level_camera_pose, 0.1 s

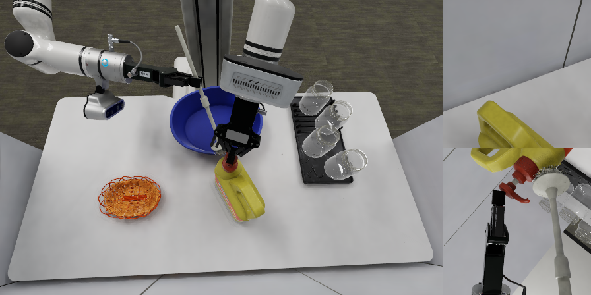R -47 350 283, 99 9 -13, 4 66 75, 16. L 28 406 133, -18 81 -56, -95 0 31, 0. Camera 650, 2 93 36, 100 -2 0
R488588321599509487504566575016 L507602283482581444405500531000

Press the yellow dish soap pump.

R488588321599509487504566575000 L508600284482582446405500531000
